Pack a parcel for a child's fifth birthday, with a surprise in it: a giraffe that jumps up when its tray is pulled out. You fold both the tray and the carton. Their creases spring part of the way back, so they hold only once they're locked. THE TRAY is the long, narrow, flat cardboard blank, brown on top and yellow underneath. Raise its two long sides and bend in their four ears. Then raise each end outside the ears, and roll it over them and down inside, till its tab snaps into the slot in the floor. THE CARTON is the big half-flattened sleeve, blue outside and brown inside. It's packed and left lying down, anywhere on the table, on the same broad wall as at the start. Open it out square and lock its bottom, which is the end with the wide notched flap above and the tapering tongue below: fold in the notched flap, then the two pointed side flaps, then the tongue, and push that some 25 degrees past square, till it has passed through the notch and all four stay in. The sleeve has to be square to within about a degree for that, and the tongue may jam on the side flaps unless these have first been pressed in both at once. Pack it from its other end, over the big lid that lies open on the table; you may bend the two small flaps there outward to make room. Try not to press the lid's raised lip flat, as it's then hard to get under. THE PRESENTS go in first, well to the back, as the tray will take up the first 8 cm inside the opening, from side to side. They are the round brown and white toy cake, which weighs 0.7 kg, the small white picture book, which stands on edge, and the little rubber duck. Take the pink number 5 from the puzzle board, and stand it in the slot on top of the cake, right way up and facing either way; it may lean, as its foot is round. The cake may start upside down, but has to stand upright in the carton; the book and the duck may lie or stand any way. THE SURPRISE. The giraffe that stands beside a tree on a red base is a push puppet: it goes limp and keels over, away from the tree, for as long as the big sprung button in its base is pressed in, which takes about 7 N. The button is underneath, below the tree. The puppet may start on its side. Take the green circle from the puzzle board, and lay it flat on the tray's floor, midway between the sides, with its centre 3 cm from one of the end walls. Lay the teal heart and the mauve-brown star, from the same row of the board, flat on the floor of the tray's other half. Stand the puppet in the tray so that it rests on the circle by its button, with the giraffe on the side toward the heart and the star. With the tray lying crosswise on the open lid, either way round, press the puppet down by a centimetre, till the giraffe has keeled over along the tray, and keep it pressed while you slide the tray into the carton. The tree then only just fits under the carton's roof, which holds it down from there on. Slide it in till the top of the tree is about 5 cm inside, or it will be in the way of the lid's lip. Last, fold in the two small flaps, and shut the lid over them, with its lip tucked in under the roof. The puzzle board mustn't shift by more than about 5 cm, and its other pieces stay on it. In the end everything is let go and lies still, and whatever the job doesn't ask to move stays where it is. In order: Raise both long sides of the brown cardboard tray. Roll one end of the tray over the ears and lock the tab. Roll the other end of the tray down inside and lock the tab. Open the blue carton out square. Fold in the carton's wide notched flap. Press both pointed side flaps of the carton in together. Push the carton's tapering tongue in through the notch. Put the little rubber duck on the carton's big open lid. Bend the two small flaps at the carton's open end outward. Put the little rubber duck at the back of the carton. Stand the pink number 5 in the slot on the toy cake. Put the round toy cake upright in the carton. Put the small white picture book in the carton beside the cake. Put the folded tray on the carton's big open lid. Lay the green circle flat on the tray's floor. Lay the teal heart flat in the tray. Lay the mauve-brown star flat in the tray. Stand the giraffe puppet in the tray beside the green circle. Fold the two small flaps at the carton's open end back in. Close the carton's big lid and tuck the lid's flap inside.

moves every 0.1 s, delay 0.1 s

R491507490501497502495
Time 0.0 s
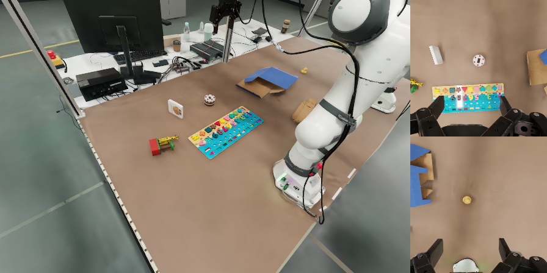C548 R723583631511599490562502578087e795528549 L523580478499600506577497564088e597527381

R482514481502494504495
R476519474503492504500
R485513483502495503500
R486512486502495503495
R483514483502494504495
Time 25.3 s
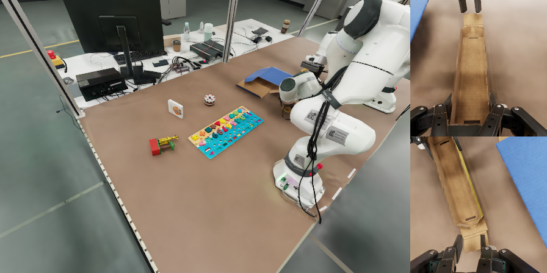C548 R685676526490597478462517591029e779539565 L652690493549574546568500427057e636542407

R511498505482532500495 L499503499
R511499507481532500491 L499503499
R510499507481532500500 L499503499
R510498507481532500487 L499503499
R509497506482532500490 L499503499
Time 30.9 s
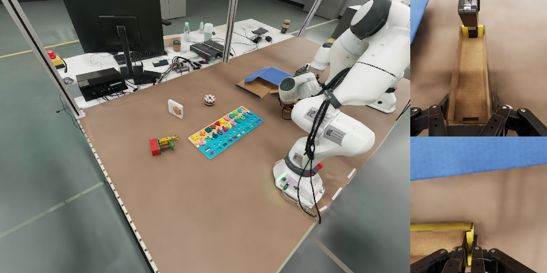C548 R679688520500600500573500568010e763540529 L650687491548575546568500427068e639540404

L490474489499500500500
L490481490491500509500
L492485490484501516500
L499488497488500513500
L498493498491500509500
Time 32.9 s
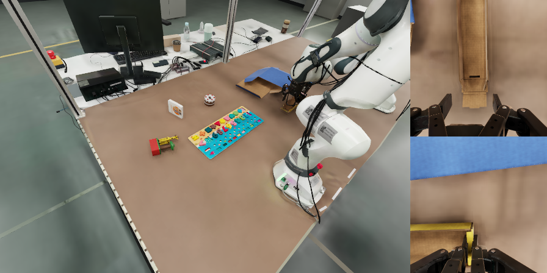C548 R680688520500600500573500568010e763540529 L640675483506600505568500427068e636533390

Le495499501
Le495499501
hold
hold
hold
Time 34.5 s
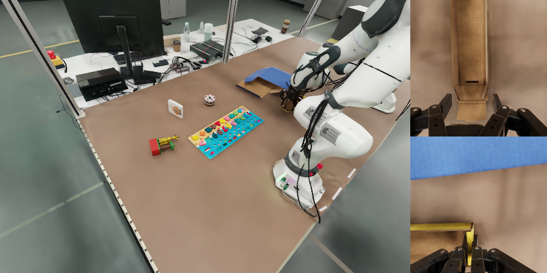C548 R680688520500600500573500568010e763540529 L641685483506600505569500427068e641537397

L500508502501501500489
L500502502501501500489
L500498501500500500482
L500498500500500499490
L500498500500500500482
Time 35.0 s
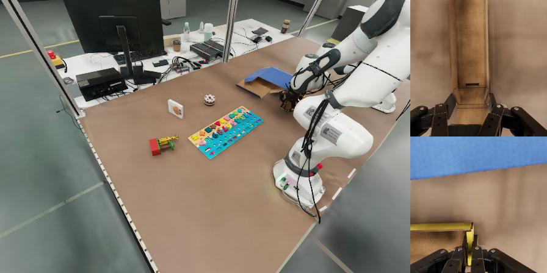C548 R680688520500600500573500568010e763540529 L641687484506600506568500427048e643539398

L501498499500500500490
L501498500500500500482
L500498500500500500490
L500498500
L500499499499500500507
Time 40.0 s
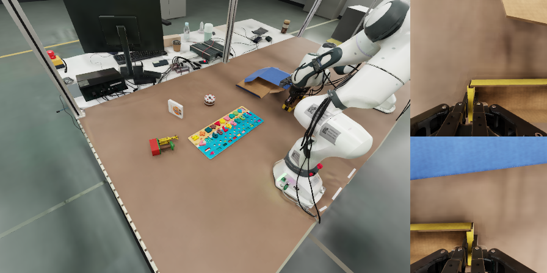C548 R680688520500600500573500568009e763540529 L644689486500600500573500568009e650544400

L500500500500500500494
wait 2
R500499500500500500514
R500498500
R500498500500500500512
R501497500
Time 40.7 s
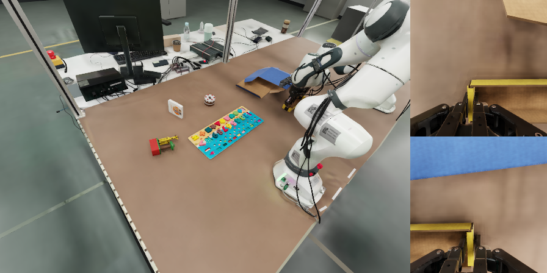C548 R679688520500600500573500568024e764539529 L644689486500600500573500568009e650544400

R501485500
R501472500
R497461503501500501500
R495461506
R485467517503499502511
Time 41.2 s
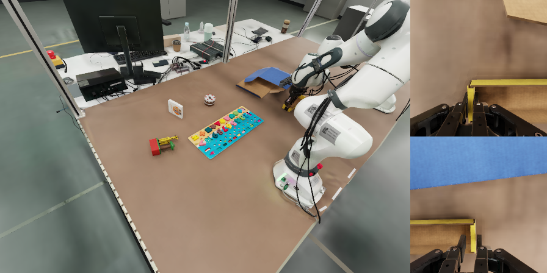C548 R678674521498600500573501568022e769535530 L644689486500600500573500568009e650544400

R476469526505498503511
R466480533505498504515 L502494495
R464491534505498503506 L504489490
R460500538505498503512 L509490473
R458501539505498504506 L511495461500501500491
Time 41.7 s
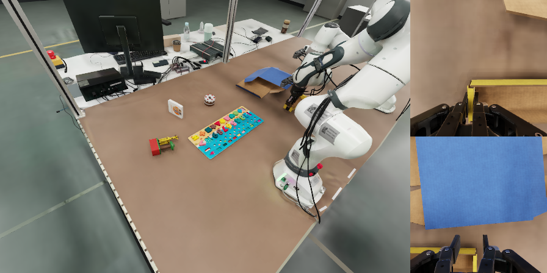C548 R661666537492599508570500571039e768537532 L646686482500600499573500568009e648541396

R458499538504498504513 L512499455501502501491
R458499539504498504508 L513499456
R458500539505498504513 L513498457501502500491
R458500538505498504506 L513499456
R458500537504498504511 L512499458500501500491
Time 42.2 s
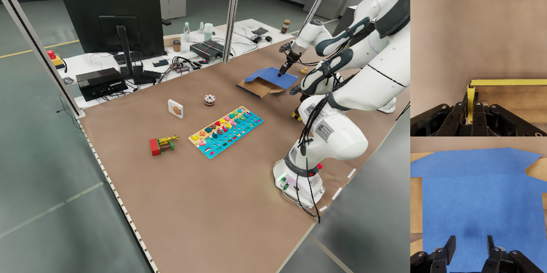C548 R640666557483597516568500573059e756547537 L654686459500600500576500565009e643534386

R457500538504498504506 L512500460500502500491
R458499540504498504512 L507504477
R458499539504498504507 L503509490
R458500538504499504513 L500507500501499500514
R458502538504499504508 L502502501
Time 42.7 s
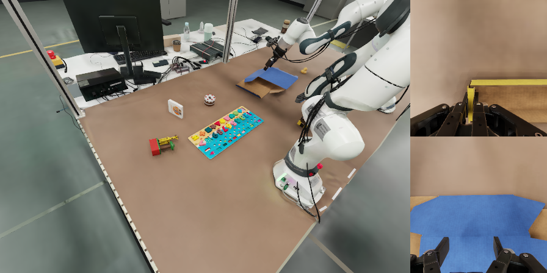C548 R618666577475594522565500576073e745562543 L657689448500600500576500565009e639531381

R459510536504498504506 L502498501500500500513
R461516535504498505500 L500497500500500500505
R477512521503499503500 L501485500e474490498
R491503506 L502473500
R500493497 L503469506499506500500
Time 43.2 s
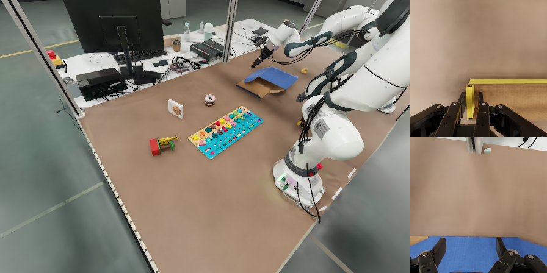C548 R604672590468591526563500577080e737579548 L657685449499600501576500565022e638530381

R502495499 L503475513499512502500
R502501502 L509484529501522507515
L515489537502531510515
L516493544503533510523
L516493543503533509514
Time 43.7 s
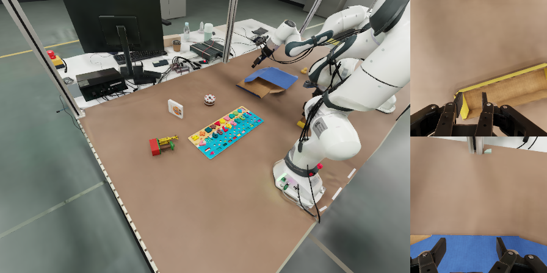C548 R604670589469591526563500577080e737578547 L662675464488599505596510526038e636530381

L513491543504533507521
L512492544505533507516
L514493543507533507520
L513492543507533506511
L511489540508533504521e497503514
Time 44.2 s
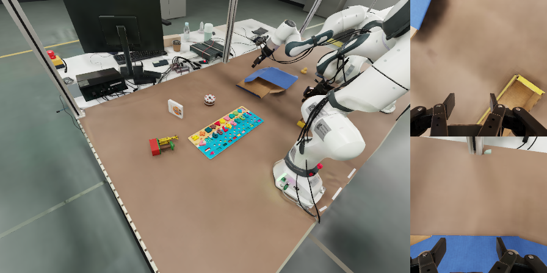C548 R604670589469591526564500577080e737578547 L669670486484596524591524467068e646535384

L508487539508534503513
L497479530509534502510
L490471521509533501500
L491480507505519499500
L496494500501505499500
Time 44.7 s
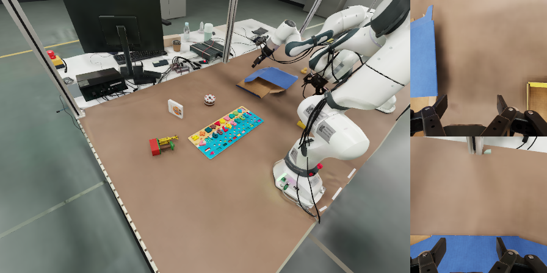C548 R604670589469591526564500577080e737578547 L667660501499591542561534429080e641534388

L506503498
L507501500
L499499501
hold
L501499499
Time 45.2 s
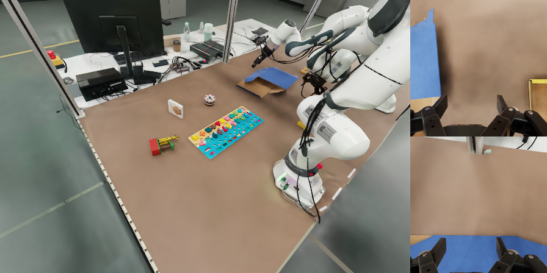C548 R604670589469591526564500577080e737578547 L668661500498591542561534428080e639533388

L502499499
L502499499
L502499499
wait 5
R499515501
R498530502500501501500
R497526502
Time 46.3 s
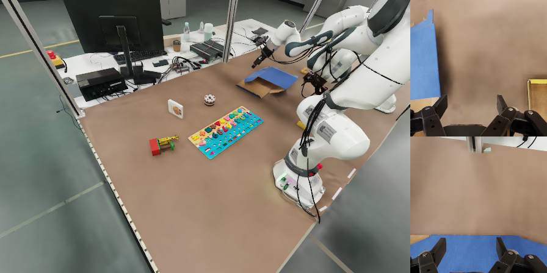C548 R605676589469592526564500577080e737580547 L668661500498591542561534428080e638533388

R495522503
R496520503501501501500
R494525505
R491523507
R490511508
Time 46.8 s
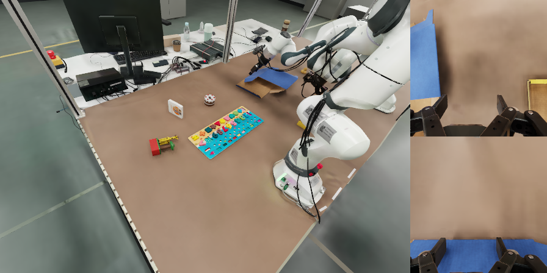C548 R602688591468591527565500576080e734590548 L668661500498591542561534428080e638533388

R492508506
R498508499
R503504493
R512502482498502497500
R517502475497504496500
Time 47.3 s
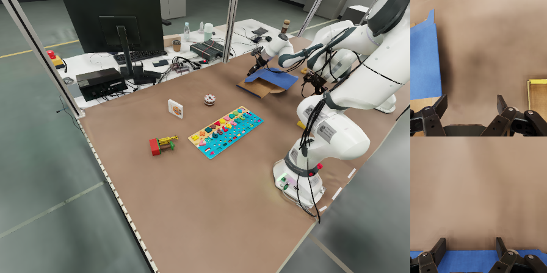C548 R602690591468591527565500576080e734595549 L668661500498591542561534428080e638533388

R519504472495504494500
R519505473493504493500
R520506474491504491500
R519506472490503490500
R519507471489503490500
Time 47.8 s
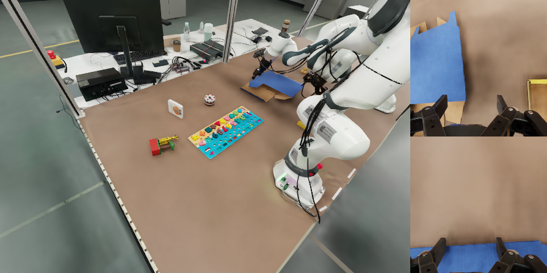C548 R611689577483597518571499571080e734587545 L668661500498591542561534428080e638533388

R519507471488504490500
R511507482493502494500
R510507483494501495500
R510506483493502495500
R512506480492502494500
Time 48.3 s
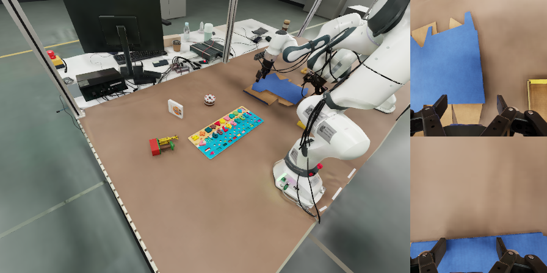C548 R618690568496600505574500567080e734587546 L668661500498591542561534428080e638533388

R506505489495501496500
R504505491496501497500
R505504489496501497500
R506504489496501497500
R505504491497501498500
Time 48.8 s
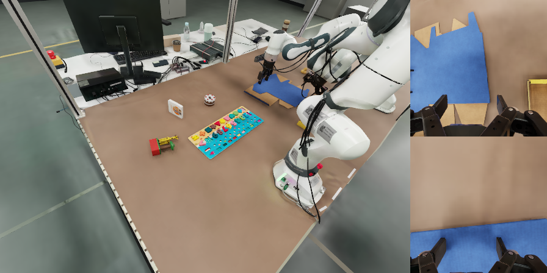C548 R621691563502600499575500566080e734588546 L668661500498591542561534428080e638533388

R505504492496501498500
R505504492497500498500
R506504491496501497500
R503504493497501498500
R501504496
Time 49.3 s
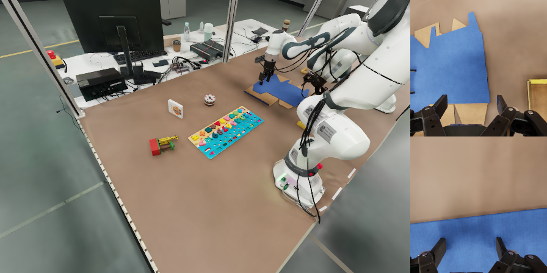C548 R623690561505600494576500565080e734588546 L668661500498591542561534428080e638533388

R500504498
R500504498
R500504498
R500504498
R500504498
R500504498
R500504498
R500504498
R500504498
R500504498
R500504498
R500504498
R499496499
R499488499
R499481500
R499476502
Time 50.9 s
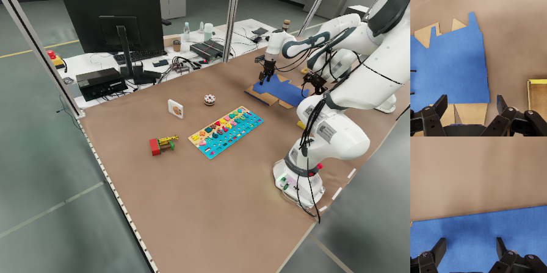C548 R623687560506600493577500564080e734587546 L668661500498591542561534428080e638533388

R501480502
R502484502
R505488503505497504500
R507491503509494508500
R508495501510495508500
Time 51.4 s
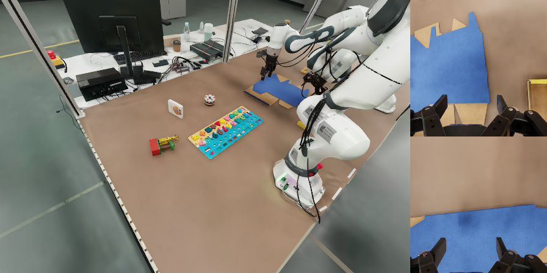C548 R624680561500600499574501568080e737579546 L668661500498591542561534428080e638533388

R509498500507496506500
R506499505507497506500
R508499505508496507500
R508498502508496506500
R505498500504498504500
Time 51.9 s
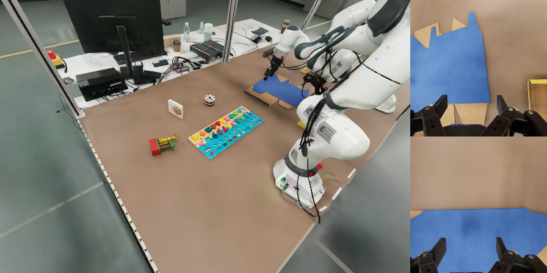C548 R627680561489599511568500573080e742565542 L668661500498591542561534428080e638533388

R501498502
R499497504
R499497502
R499498500
R500498501
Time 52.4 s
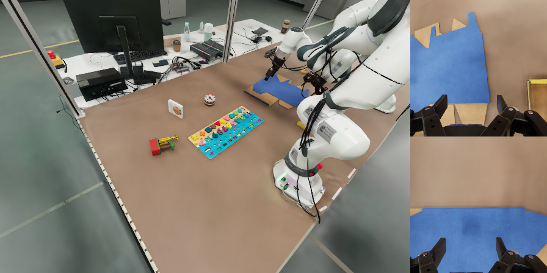C548 R628680562487599511568500573080e743563541 L668661500498591542561534428080e638533388

R500498501
hold
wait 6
R511499507497487502492 L509509515496498501500
R522498513493474505492 L518518531491495501500
R531497520490469508487 L525525543488494503500
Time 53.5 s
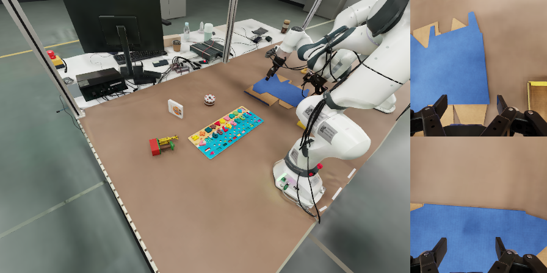C548 R631679564483598505553505585071e747560546 L670664505496593537563531429080e641537393

R530497520492469509492 L528525541488494502500
R526498512493470511486 L526522537488494502500
R526498511494470512492 L523521539488494501500
R528496515495470514487 L524523540488495501500
R527495516495471515493 L527524539488495501500
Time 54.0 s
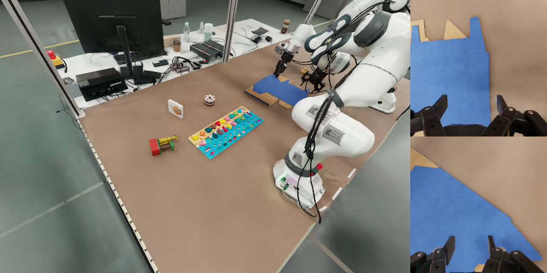C548 R646678574470593481497519598054e763554568 L682676525490598516570518431080e653555411

R526496514496472517487 L517514523492497500500
R525497514497472518493 L508504509497499500500
R525496514498473520486 L501497497
R525494514498474521492 L501498496
R526495516499476522486 L501502499
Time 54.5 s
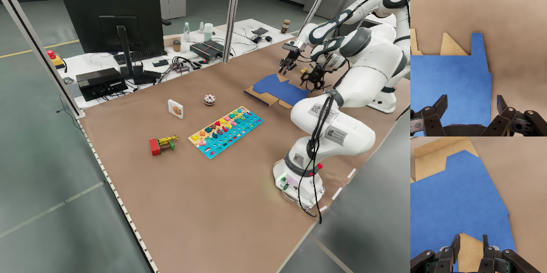C548 R659677581458582460448515584036e781558589 L686679531490599509572514432080e655567420

R527495516500476523493 L501502499
R515496508500486514494
R503496502499497504500
R493497496
R493497497
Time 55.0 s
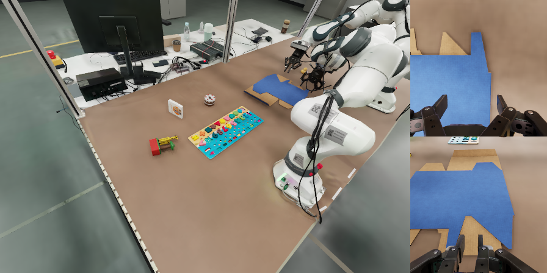C548 R666675585452571448427501568025e798568602 L686679531490599509572514432080e655567420

R500500504
R502500504
R500498501
R499498500
hold
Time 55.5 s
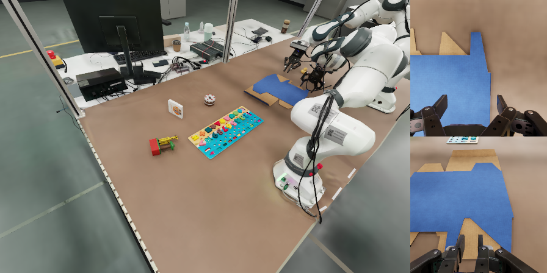C548 R667675586452571448427501568025e796568602 L686679530490599509572514432080e655568420

hold
R495507496 L499510501
R491515492 L499519502
R492515494 L499516502
R492513496 L500512502
R495509498 L500508501
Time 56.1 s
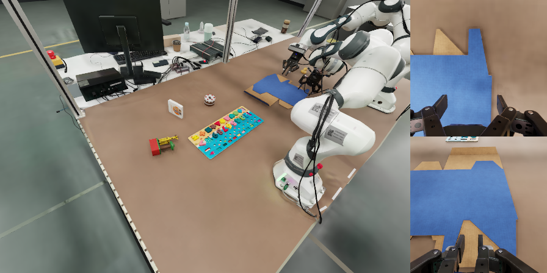C548 R664680584452570448427501568025e793571602 L686685531489599510572514432080e656571422

R494512495 L500512500
R493510496 L501510501
R496507499 L501506501
R498506500 L500505501
R499506500 L500505501
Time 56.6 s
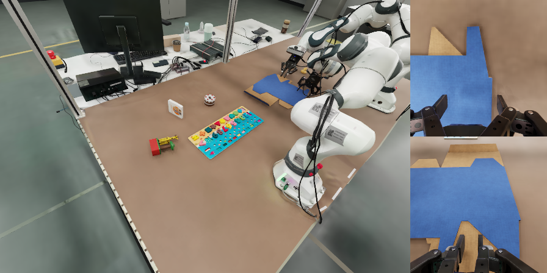C548 R662684582452570448427501568025e791574603 L685689531489599509572514432080e656573422

R497506499 L501505501
R497505500 L501504501
R498507500 L500505501
R498508500 L500506501
R499505501 L501504500
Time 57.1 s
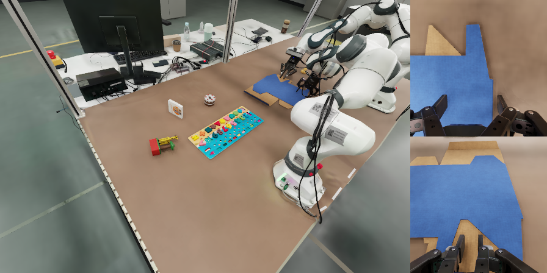C548 R662687581452570448427501568025e790575603 L685691531490599509572514432080e656574423

R499502501 L501504500
R499501501 L501504500
L501504500
L501504500
L501504500
L501504500
L501504500
L501504500
L501504500
L501504500
L501504500
L501504500
R500502500 L501503500
R500503500 L500502501
R500504500 L500501501
R500505500 L500500501
R500505500 L498500502
R500505500 L497500503
R500505500 L496500504
R500505500 L497500504
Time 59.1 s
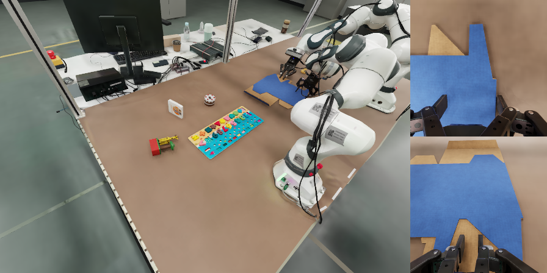C548 R661687581452570448427501569025e790576603 L684691532490599510572514432080e656575423

R500505500 L499498503
R501505500 L499496503
R501505500 L499493503
R501505499 L498491502
R502505499 L498489502
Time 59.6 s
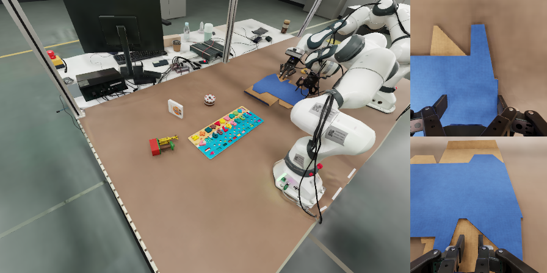C548 R661687581451570448427501569026e789576603 L684690533490599509572514432080e655574424

R502505499 L497488502
R502505499 L497489503
R502505499 L496490503
R502505499 L496491503
R502505499 L496491503
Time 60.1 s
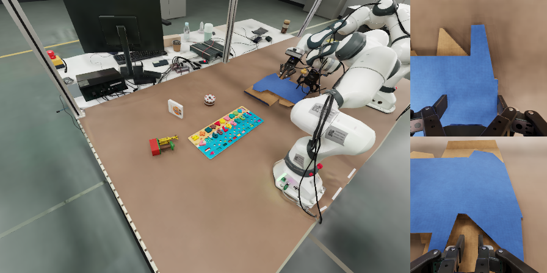C548 R661687581451570448427500569026e789576603 L683685533490599509572513432080e655572423

R502505499 L496491503
R502505499 L496491503
R502505499 L497494503
R502505499 L497497502
R502505499 L498498502
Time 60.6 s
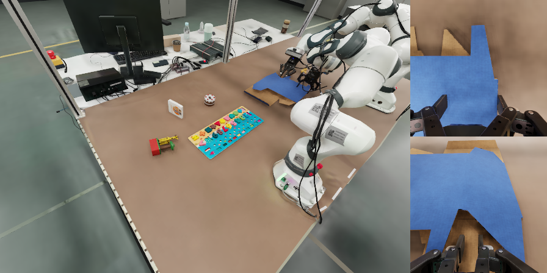C548 R661687581451570448427500569026e789576603 L683683534490599509572513432080e654571423

R502505499 L498498502
R502505499 L498498502
R502505499 L498498502
R502505499 L498498502
R502505499 L498498502
R502505499 L498499501
R502505498
R503505498
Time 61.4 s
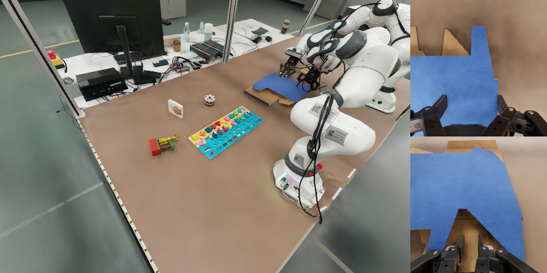C548 R661687582451570448427500569026e789576603 L683682534490599509572514432080e654571423

R503505498
R503505498
R503505498
R503505498 L498494502
R503505498 L495487505
R503505498 L493481507
R503505497 L493482506
R503505497 L497487501
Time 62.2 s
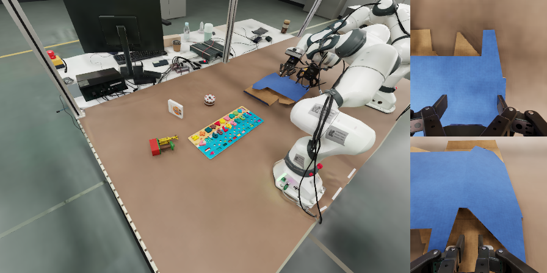C548 R661687582451570448428500569026e789576603 L679677537490599510572515433080e652569423

R503505497 L498488502
R503505497 L495486504
R503505497 L494486506
R503505497 L493488506
R503505497 L493490506
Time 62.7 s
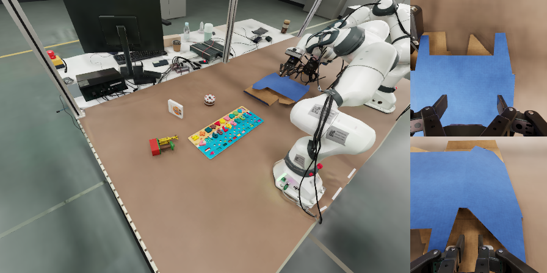C548 R661687582451570448428500569026e789576603 L675669541490599510572515432080e650568424

R503505497 L493492506
R503505497 L494492506
R503505497 L494493507
R503505497 L494494507
R503505497 L499488502
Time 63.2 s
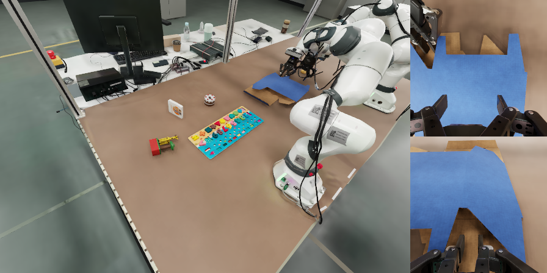C548 R661687582451570448428500569026e789576603 L670665545490599510572515433080e647568425

R503505497 L506482496
R503505497 L508482486501501499500
R503505497 L503487480504501500500
R503505497 L497499469508502499500
R503505497 L496504462511502499500
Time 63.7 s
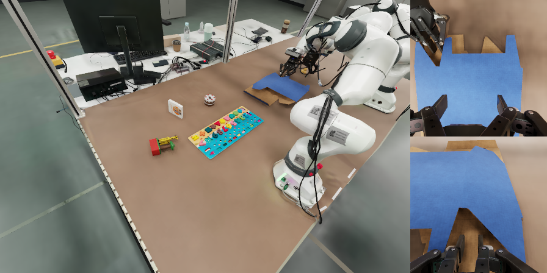C548 R661687582451570448428500569026e789576603 L670657541490598516571518432080e647559419

R503505497 L497505472508501499500
R503505497 L496504476507501499500
R503505497 L496503481507501500500
R503505497 L496505473508502499500
R503505497 L500502481504501499500e494487487
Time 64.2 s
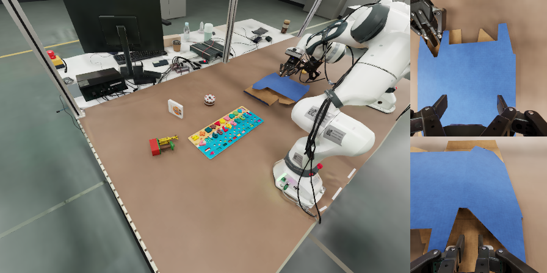C548 R661687582451570448428500569026e789576603 L668659528492594532569528434080e646546407

R503505497 L498501489503500500500
R503505497 L497501491503500500500
R503505497 L500503485503501499500
R503505497 L499502486503501500500
R503505497 L499500491
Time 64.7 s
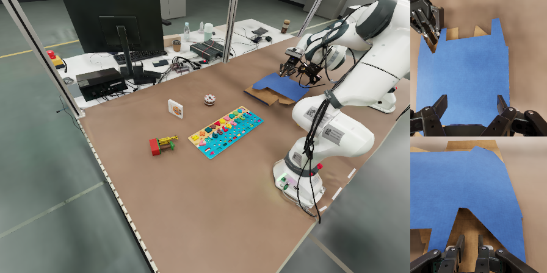C548 R661687582451570448428500569026e789576603 L667659524493592538569532435080e644542402

R503505497 L500501490502500500500
R503505497 L499502490502500499500
R503505497 L498501490503500499500
R503505497 L499501493
R503505497 L501500496
